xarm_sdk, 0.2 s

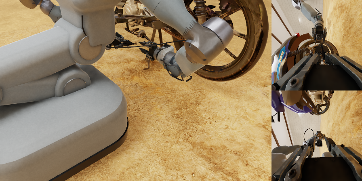R 280 13 304, -2 100 -2, 7 -2 -100, 34. L 261 60 302, 35 -94 4, 7 -2 -100, 5. Camera -392 -784 767, 51 63 -59, 78 -63 0
right.set_servo_cartesian([279.9, 13.1, 303.6, -91.1, -4.1, 1.2])
right.set_gripper_position(284)
left.set_servo_cartesian([260.8, 60.2, 302.2, -87.5, 3.6, -159.3])
left.set_gripper_position(40)

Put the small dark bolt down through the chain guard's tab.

right.set_servo_cartesian([280.2, 13.1, 303.7, -91.1, -4.2, 1.2])
right.set_gripper_position(281)
left.set_servo_cartesian([261.1, 60.7, 302.2, -87.6, 3.7, -159.3])
left.set_gripper_position(0)
